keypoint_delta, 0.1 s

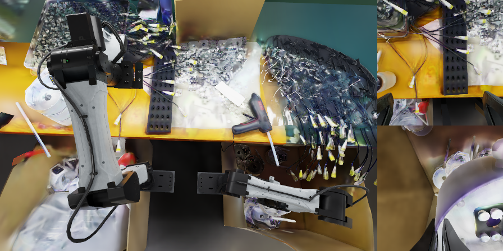R 376 1113 -28, -3 100 0, 93 3 -36, 9. L -188 524 318, 2 89 45, 100 -1 -4, 98. Camera 829, 0 95 31, 100 0 0

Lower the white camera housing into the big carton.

R504501497513500496497499502 L500500500504500500496500500
